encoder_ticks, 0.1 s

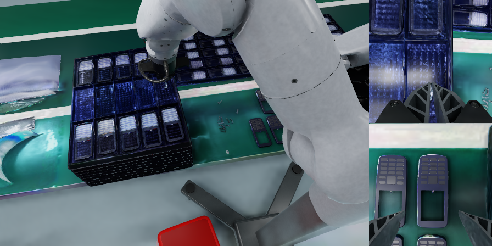R joints 4 -63 -32 -105 157 2 -58, 394 -44 58, 25 0 -97, 0 -100 0, 65. L joints 120 58 -73 -98 -142 29 -9, 418 410 192, 26 1 -97, 3 -100 0, 3. Camera -125 440 762, 55 -9 -83, -17 -99 -1
2090,1327,1689,853,3834,2071,1386,65,3418,2707,1213,934,432,2375,1940,3

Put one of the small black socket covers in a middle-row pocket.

2090,1327,1689,853,3834,2071,1386,66,3445,2696,1210,946,435,2358,1942,0
